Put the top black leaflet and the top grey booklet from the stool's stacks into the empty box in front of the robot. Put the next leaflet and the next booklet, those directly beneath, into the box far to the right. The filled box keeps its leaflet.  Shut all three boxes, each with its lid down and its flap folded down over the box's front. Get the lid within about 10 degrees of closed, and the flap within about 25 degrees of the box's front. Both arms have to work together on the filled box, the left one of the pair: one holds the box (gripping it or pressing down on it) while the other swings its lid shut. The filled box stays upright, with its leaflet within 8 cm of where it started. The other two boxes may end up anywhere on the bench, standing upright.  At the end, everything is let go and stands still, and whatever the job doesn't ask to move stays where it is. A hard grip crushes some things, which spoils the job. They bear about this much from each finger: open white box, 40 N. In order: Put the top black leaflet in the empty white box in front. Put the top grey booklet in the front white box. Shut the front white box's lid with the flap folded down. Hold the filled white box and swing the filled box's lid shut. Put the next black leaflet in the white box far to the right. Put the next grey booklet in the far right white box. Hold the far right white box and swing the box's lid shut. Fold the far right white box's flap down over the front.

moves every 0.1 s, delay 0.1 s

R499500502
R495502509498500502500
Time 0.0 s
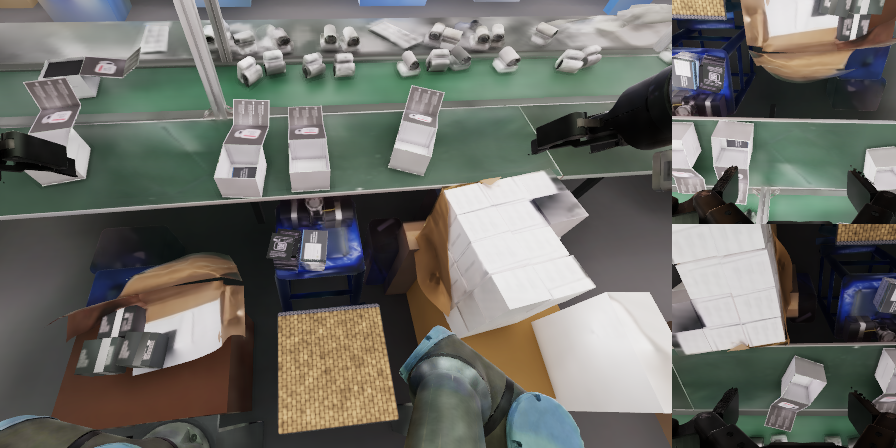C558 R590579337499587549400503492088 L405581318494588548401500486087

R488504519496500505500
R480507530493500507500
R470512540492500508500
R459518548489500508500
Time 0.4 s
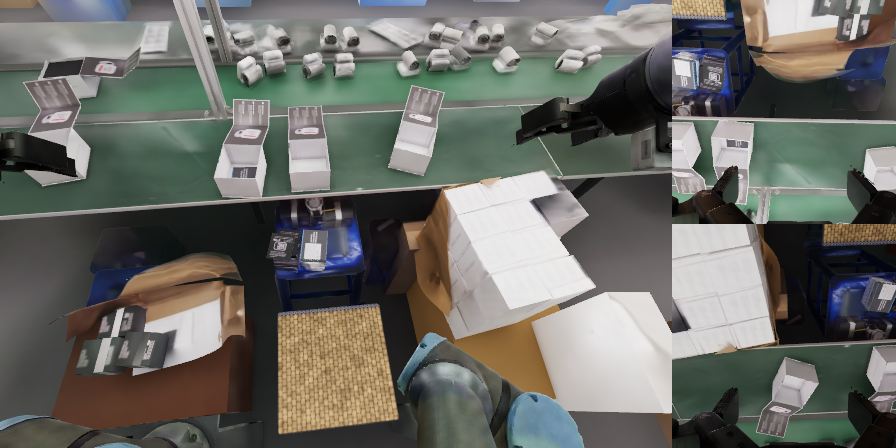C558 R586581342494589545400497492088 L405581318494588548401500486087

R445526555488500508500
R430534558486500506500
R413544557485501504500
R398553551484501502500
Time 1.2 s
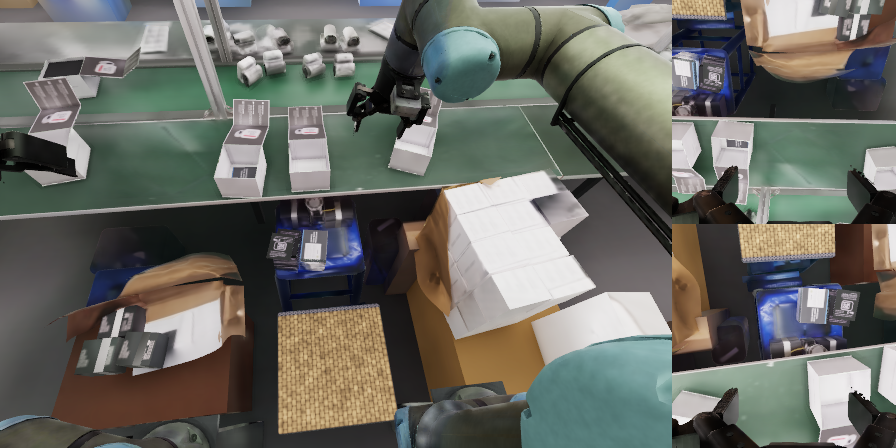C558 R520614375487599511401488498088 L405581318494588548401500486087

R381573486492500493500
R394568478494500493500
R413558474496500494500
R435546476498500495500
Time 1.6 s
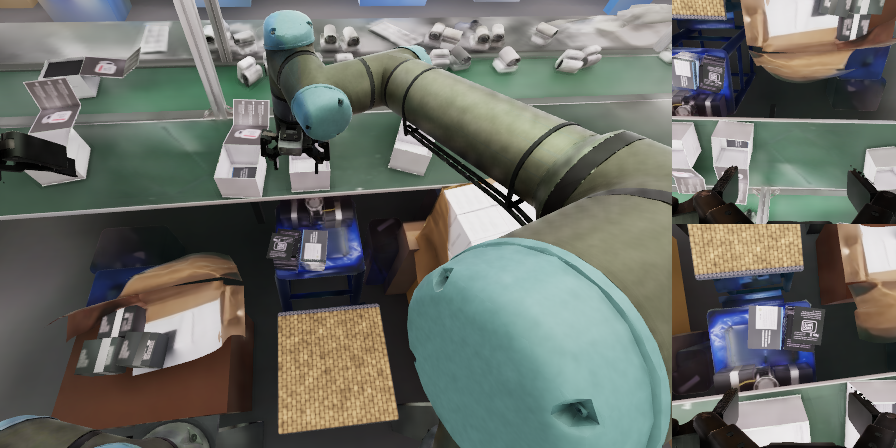C558 R479640369496600501400496499088 L405581318494588548401500486087

R461529483499500497500
R483513493
R496502499
hold
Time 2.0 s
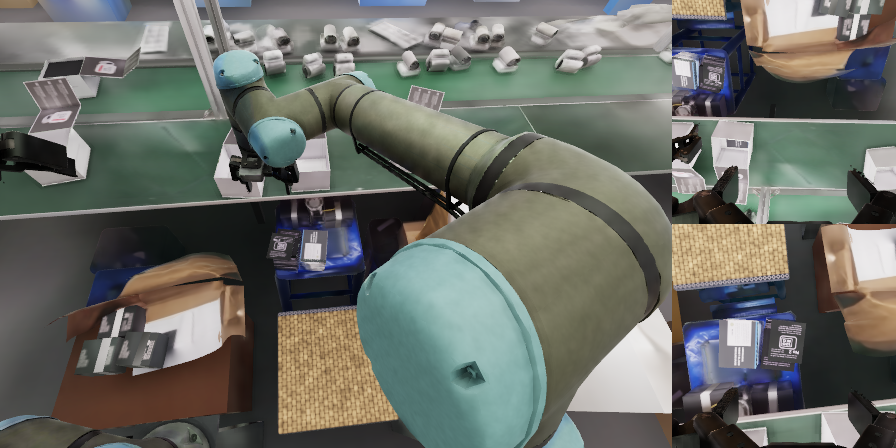C558 R466650364500600500400500500088 L405581318494588548401500486087

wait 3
R498510502
R496534505500501500500
R494568509500503500500
R495597508500504499500
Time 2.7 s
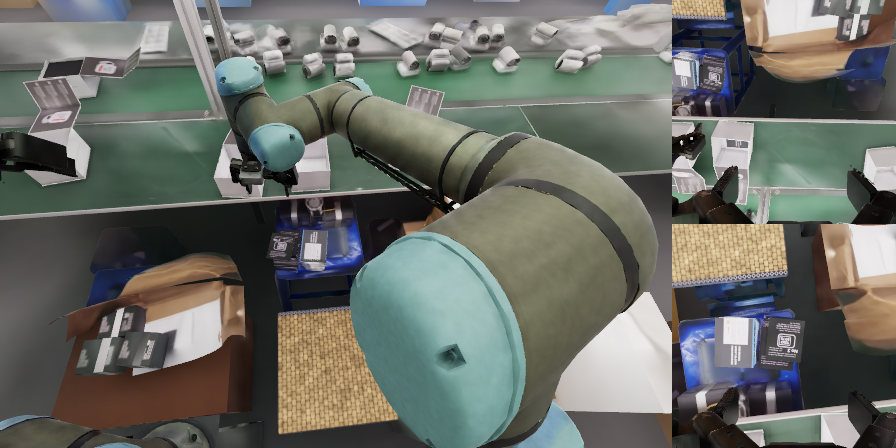C558 R465657365500600500400500500088 L405581318494588548401500486087

R498613504500505499500
R502615497500505500500
R506606490500505500500
R507587487499504500500
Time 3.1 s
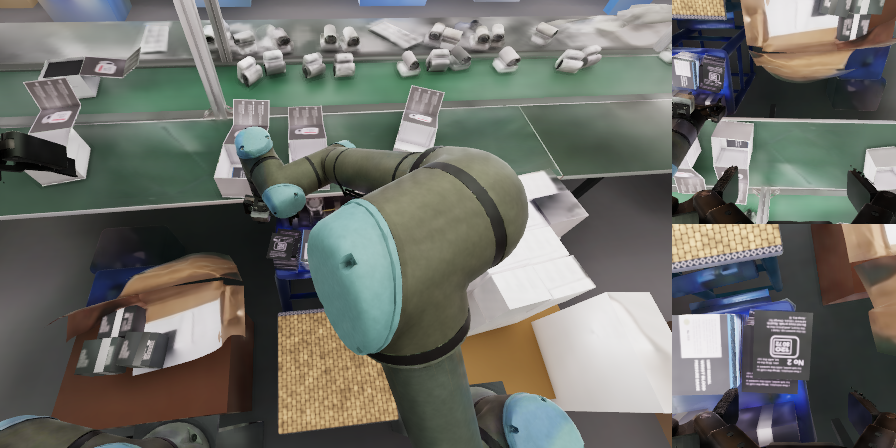C558 R464696366500600500400500506088 L405581318494588548401500486087

R507556490
R504526495
R502506499
hold
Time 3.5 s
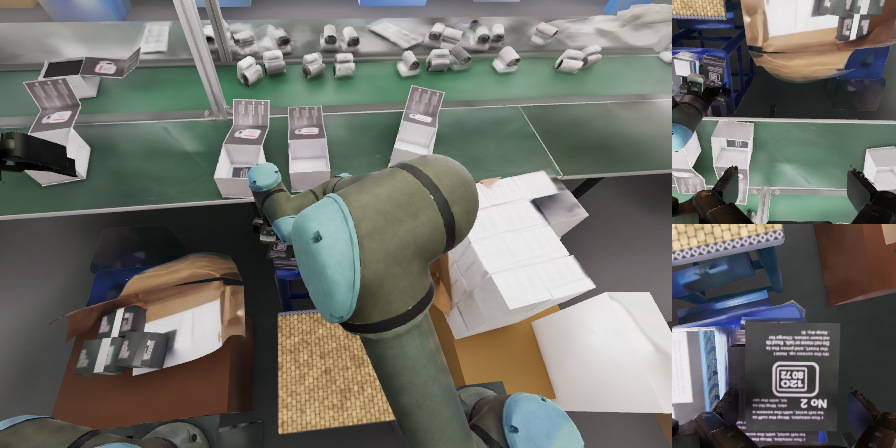C558 R466714363500600500400500509088 L405581318494588548401500486087

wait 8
R500501500500500500493
R500502500500500500493
R500503500500500500494
R500503500
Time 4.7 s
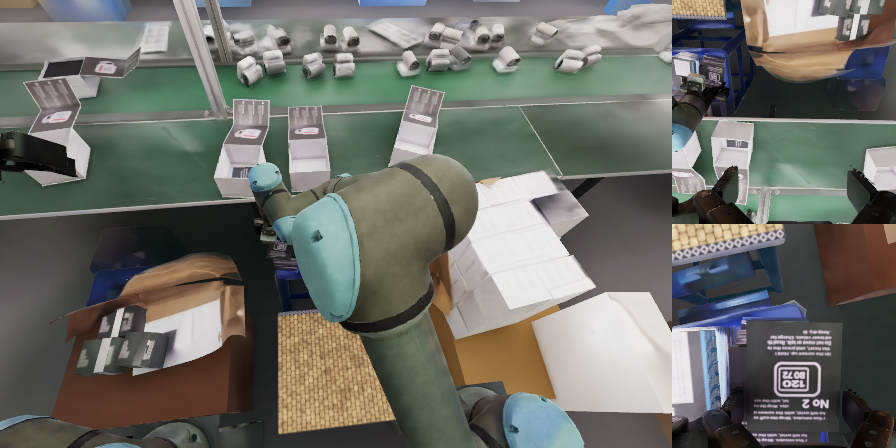C558 R466715363500600499400500509080 L405581318494588548401500486087

R500503501
R500502501
hold
hold
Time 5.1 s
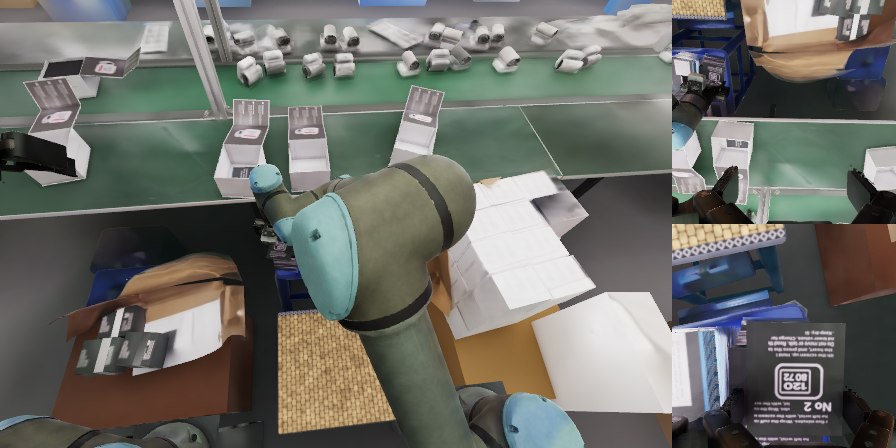C558 R466716363500600499400500509080 L405581318494588548401500486087

hold
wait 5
R500500500500500500487
R500500499500500500487
R500500500500500500488
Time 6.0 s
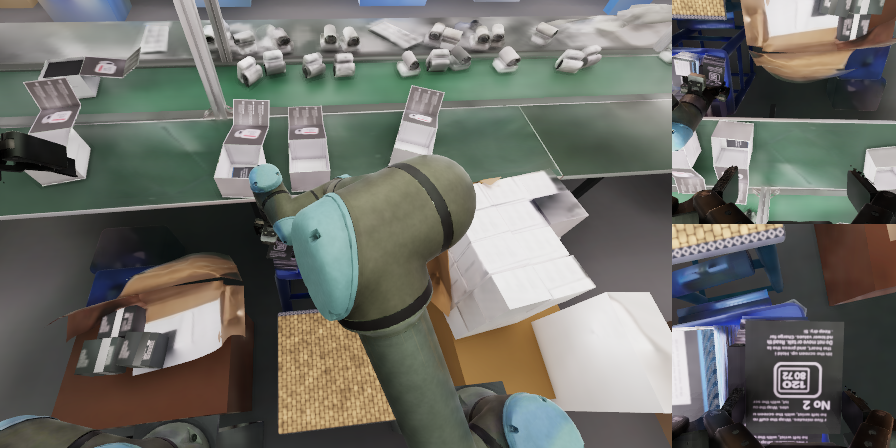C558 R466716363500600499400500509077 L405581318494588548401500486087

R500500499500500500493
R500500499500500500493
R500500499500500500493
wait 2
R499491502500502500490
R496468506500508500490
R493434511500516500490
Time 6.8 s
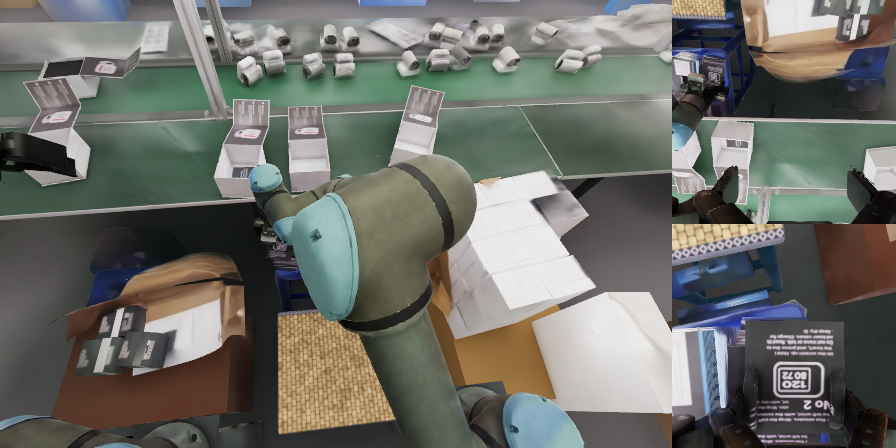C558 R466714363500600499401500511075 L405581318494588548401500486087

R492403512501523500490
R495385508501527500490
R500379500501527500490
R504386494501525500490
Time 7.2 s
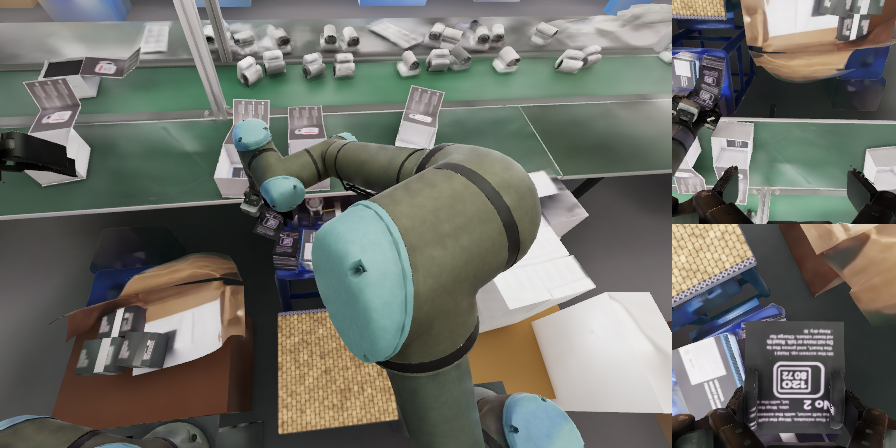C558 R464681366500600499408501538075 L405581318494588548401500486087

R506404490501521500490
R505437491500514500490
R503470495500507500490
R500492499
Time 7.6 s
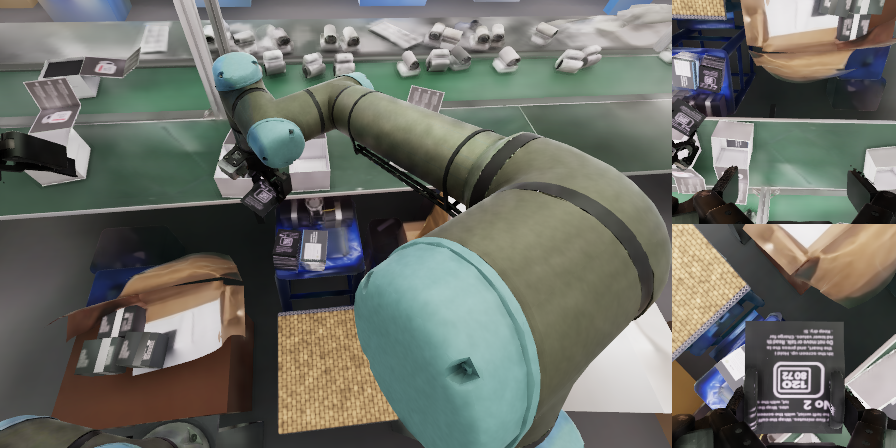C558 R466651363500600500419500559075 L405581318494588548401500486087

hold
hold
hold
R502499504500501499490
R506501513501506496490
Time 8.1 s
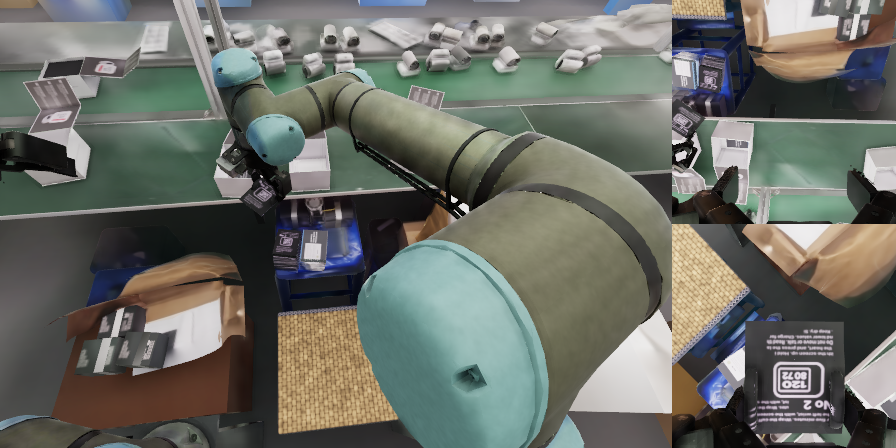C558 R466649363500600500420501560075 L405581318494588548401500486087

R514503526501513491490
R521506540503520486490
R528505549504524483490
R532506553507527481490
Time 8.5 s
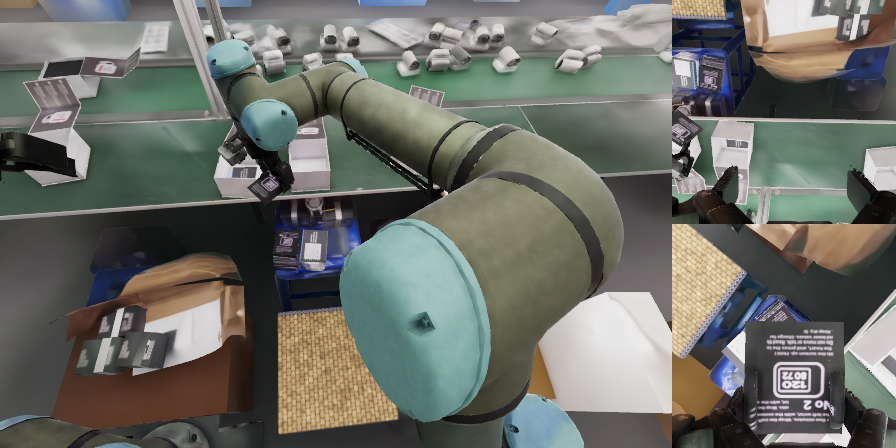C558 R471650373513599502432507573075 L405581318494588548401500486087

R536504555508528479490
R536503554511528479490
R536501552512526480490
R534501545512522482490
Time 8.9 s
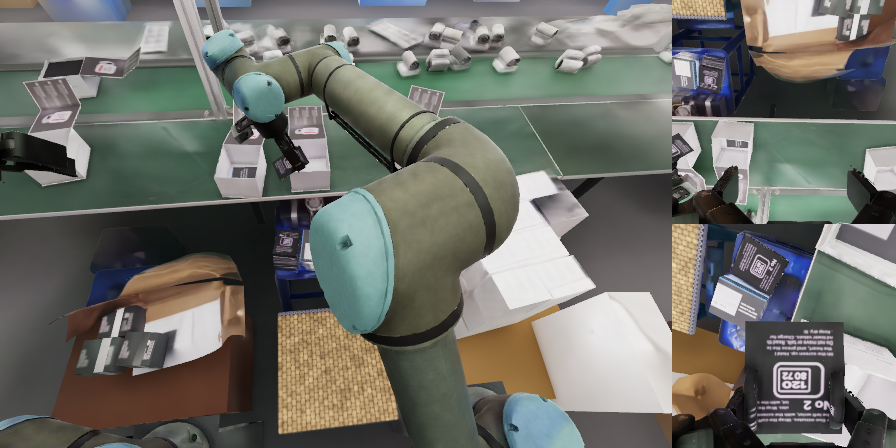C558 R482650393538592505464510593075 L405581318494588548401500486087

R529500538511518484490
R523500528509513488490
R514501518506509492490
R507501508502504497490
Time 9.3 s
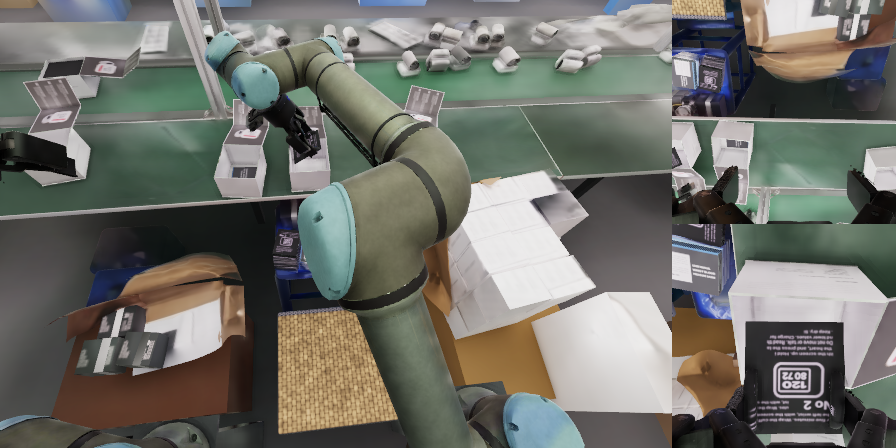C558 R492650406555583507486501599075 L405581318494588548401500486087

R502501502
R502501500
hold
hold
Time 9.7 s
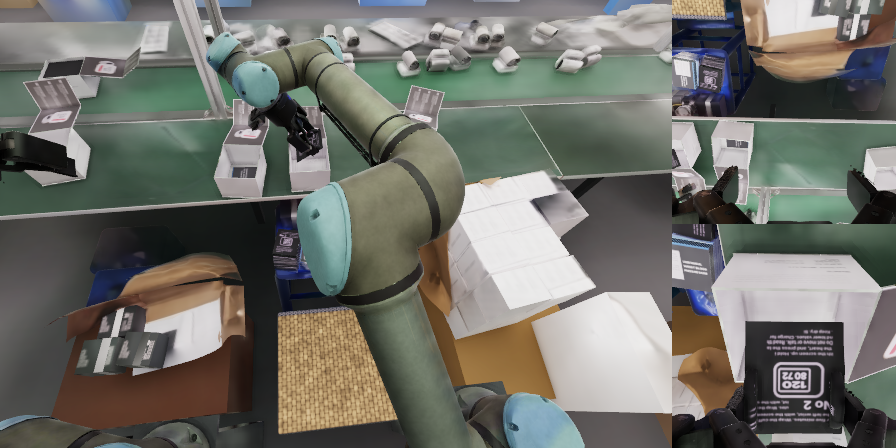C558 R493651408557582506488501599075 L405581318494588548401500486087

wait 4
R496520501
R490556501
R488572499
R491550497
R496516498
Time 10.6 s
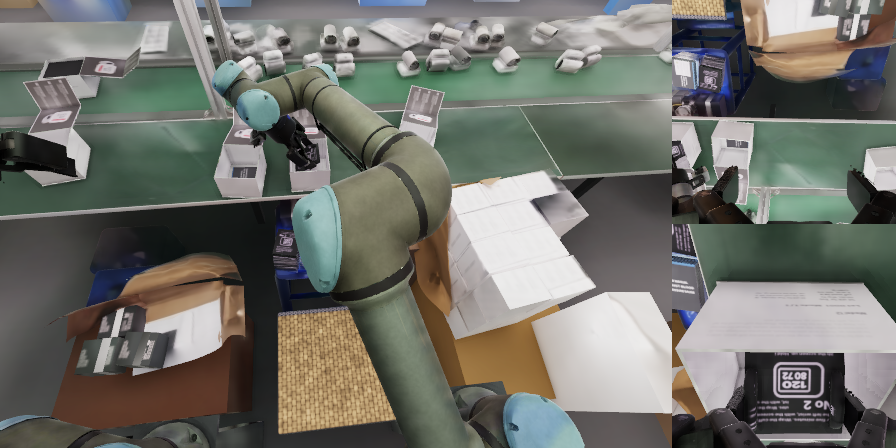C558 R490667408557582506488500599075 L405581318494588548401500486087

R498502499
R499502500
R499503500
R499503500
hold
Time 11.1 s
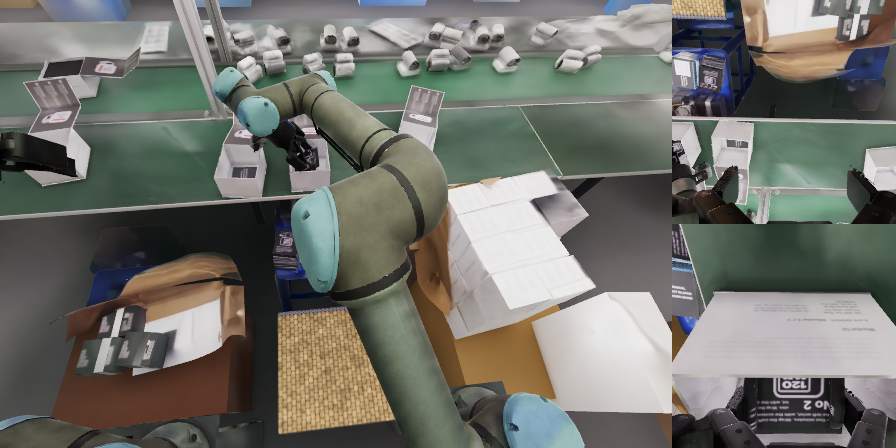C558 R490669408557582506488501599075 L405581318494588548401500486087

hold
hold
R500500500500500500514
hold
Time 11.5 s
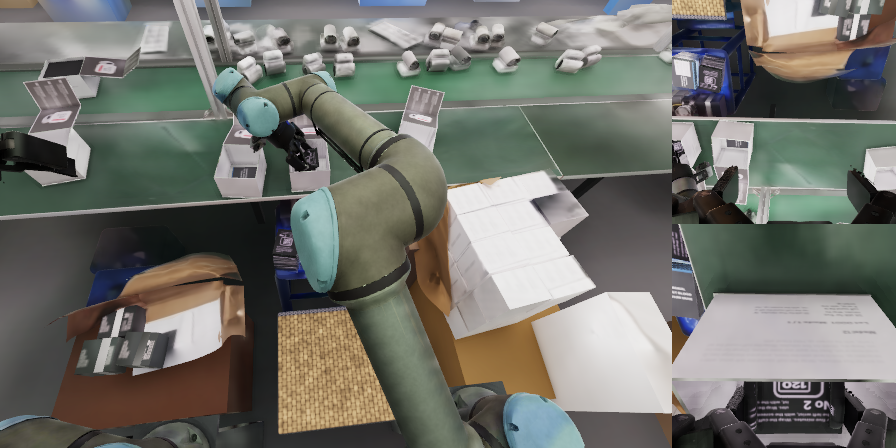C558 R490669408557582506488501599075 L405581318494588548401500486087

R500494500
R500489500500500500494
R500484500
R500481500
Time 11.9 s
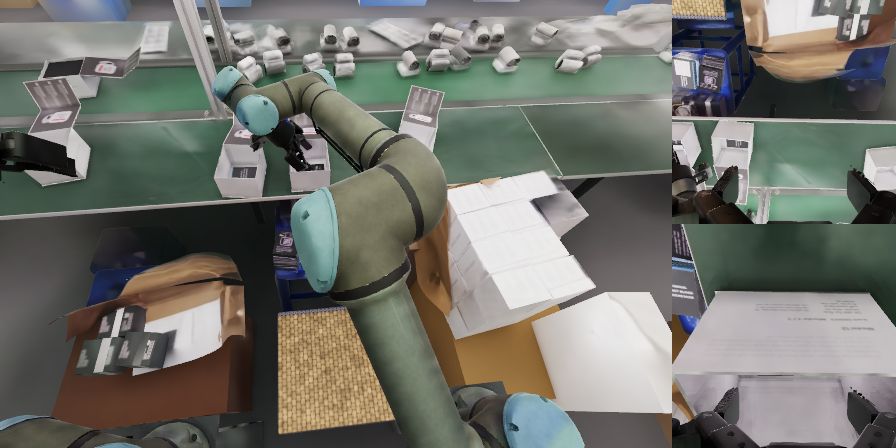C558 R490668408557582506488501599082 L405581318494588548401500486087

R500480500501500500507
R500480500501500500507
R500480500501500500506
R500481500
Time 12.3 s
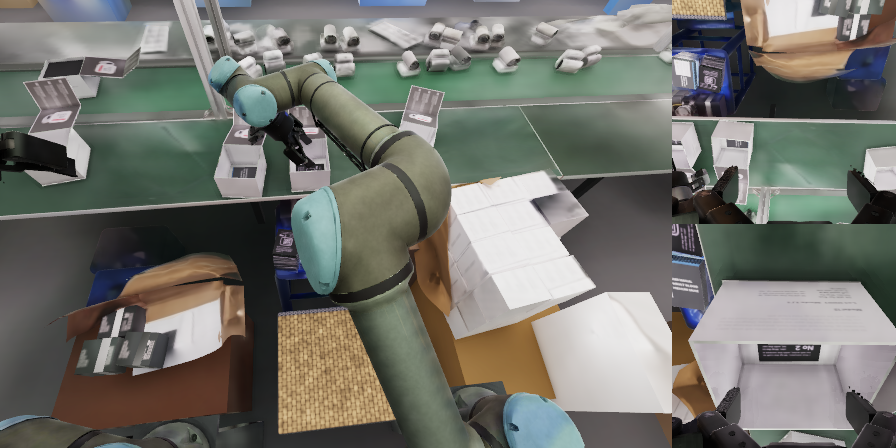C558 R490662408557582507488500599085 L405581318494588548401500486087

R500488500
R500493500
R500497500
R500497500
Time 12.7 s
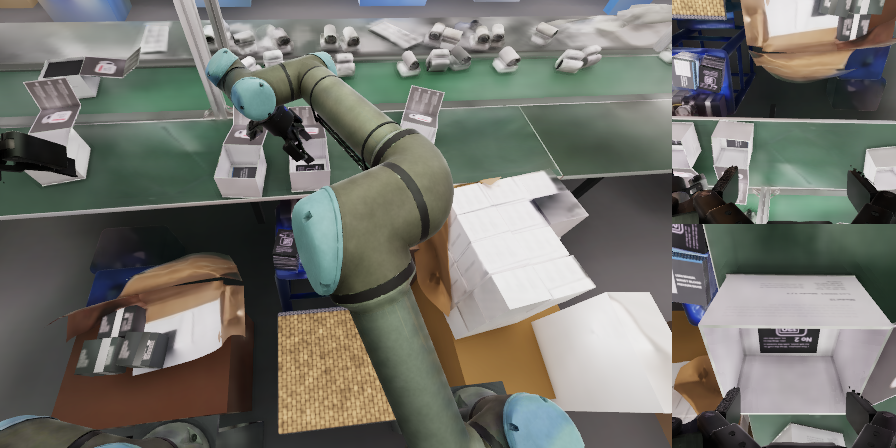C558 R490658408557582507488500599085 L405581318494588548401500486087

R500497500
R500498500
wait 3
R501499499499499500500
R501498495497497502500
R502496489494494506500
R503495482491491509500
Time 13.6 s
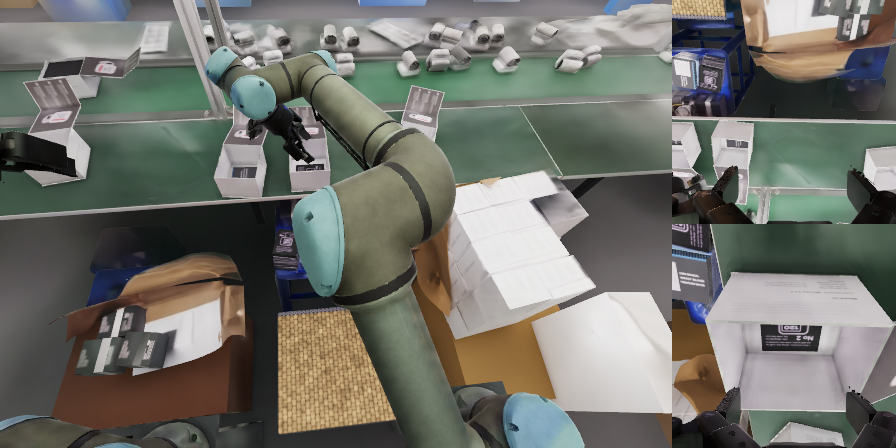C558 R490657406556583506486502599085 L405581318494588548401500486087

R504493477489487512500
R503493471488483514500
R503492467488481516500
R503491463489479517500
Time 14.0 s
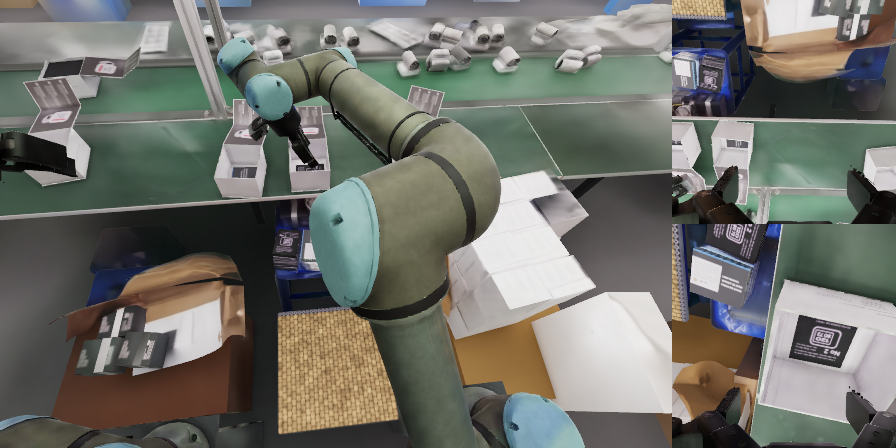C558 R491655397542591503468512594085 L405581318494588548401500486087

R503491461490477517500
R502492458492476518500
R501493458494476517500
R500494459496478516500
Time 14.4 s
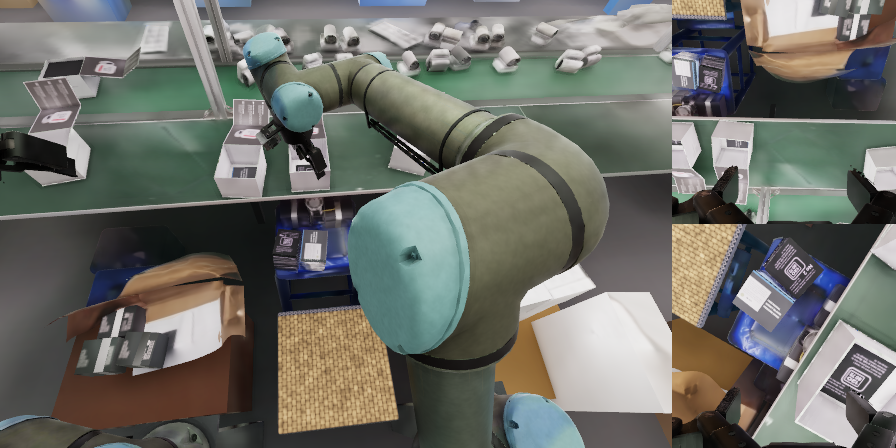C558 R492651383521598500439513578085 L405581318494588548401500486087

R500494464498479514500
R500496469499483512500
R500497476500487509500
R500499485500492506500
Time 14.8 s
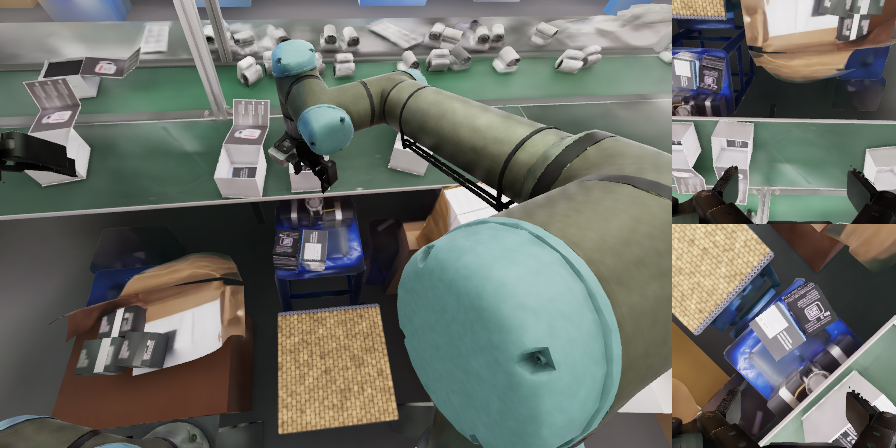C558 R492649370504600500420503560085 L405581318494588548401500486087

R501500493500496503500
hold
hold
hold
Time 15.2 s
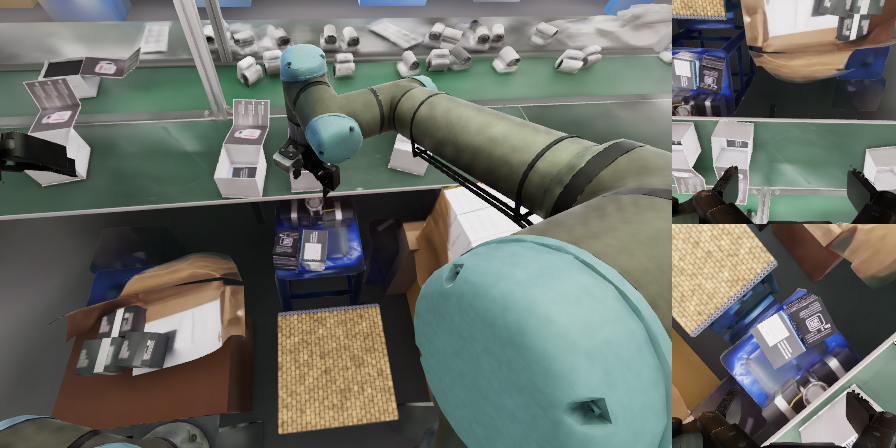C558 R492649367500600500417500556085 L405581318494588548401500486087

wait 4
R499509502500498500500
R497534507500492500500
R495567512500484500500
R495596511499476500500
R497611506499472499500
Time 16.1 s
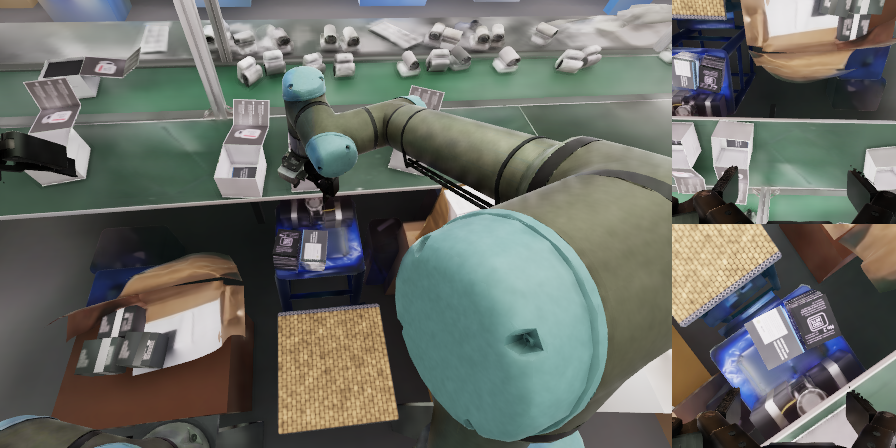C558 R491659369500600500413499549085 L405581318494588548401500486087

R500614498500471499500
R503605491500473500500
R504585487500478500500
R504555489499485500500
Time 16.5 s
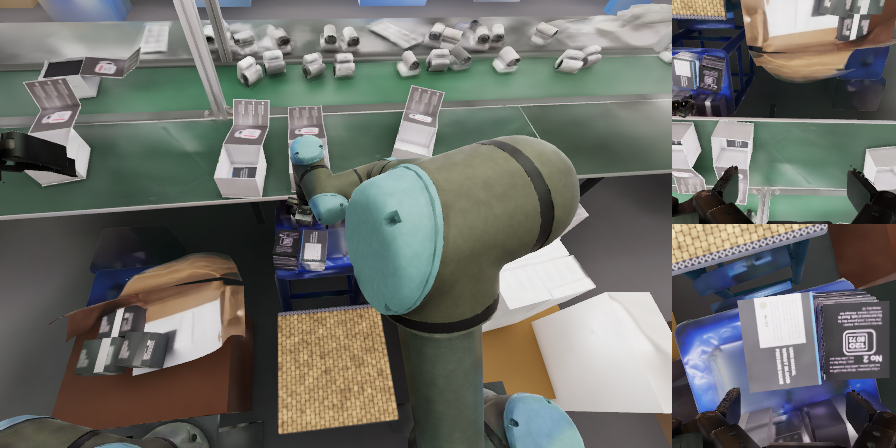C558 R491702369500600500401500512085 L405581318494588548401500486087

R503526494500493500500
R501507498
hold
hold
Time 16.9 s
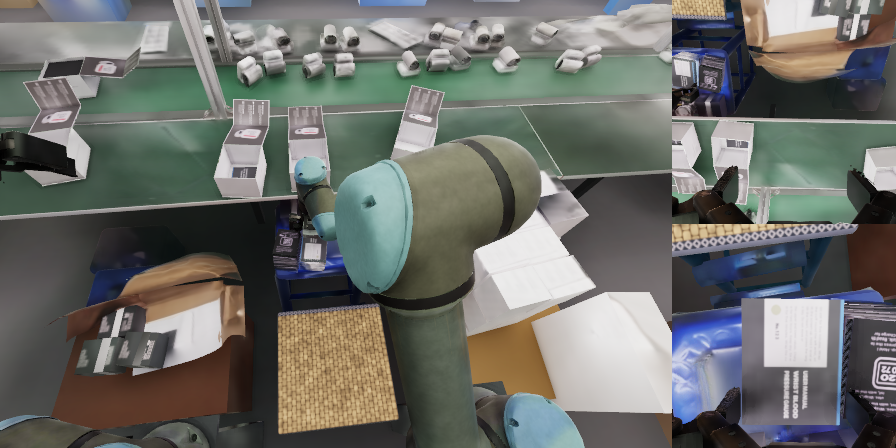C558 R492712367500600500400500502085 L405581318494588548401500486087

hold
R500501500
R501502500
R501503499
R501503499
R500503499
R500502499
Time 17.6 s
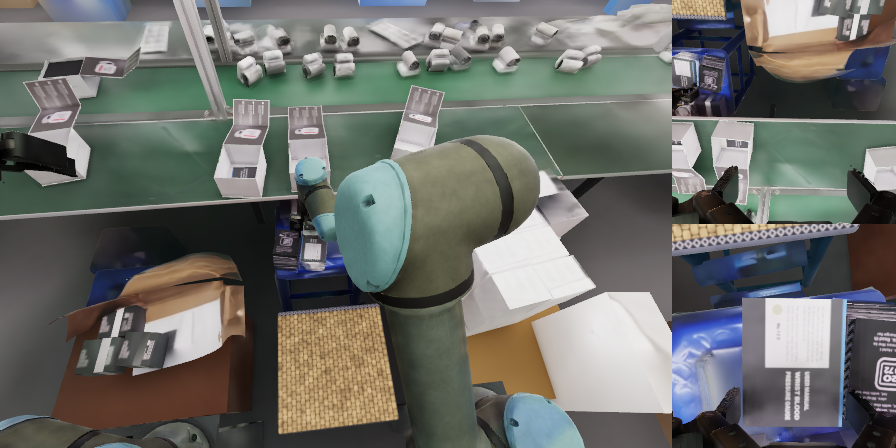C558 R492713367500600500400500502085 L405581318494588548401500486087

hold
hold
hold
R500500500500500500487 L500500500500500500460
